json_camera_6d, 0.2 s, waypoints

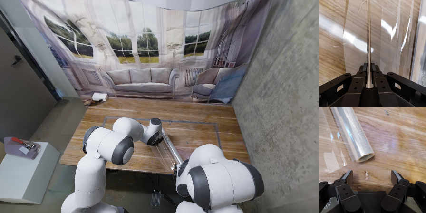R 176 453 1070, 17 9 98, 97 -17 -15, 72. L -30 315 1215, -1 67 75, 89 -33 31, 7. Camera 1145, 2 -66 -75
{"right": {"position": [0.176, 0.453, 1.070], "rotation": [-0.153, -0.981, 0.120, 0.974, -0.170, -0.149], "gripper": 0.072}, "left": {"position": [-0.030, 0.315, 1.215], "rotation": [-0.453, -0.668, 0.590, 0.891, -0.331, 0.310], "gripper": 0.007}}

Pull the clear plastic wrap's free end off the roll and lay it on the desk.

{"right": {"position": [0.176, 0.452, 1.070], "rotation": [-0.146, -0.982, 0.123, 0.974, -0.165, -0.158], "gripper": 0.072}, "left": {"position": [-0.034, 0.315, 1.213], "rotation": [-0.447, -0.676, 0.586, 0.894, -0.325, 0.308], "gripper": 0.004}}
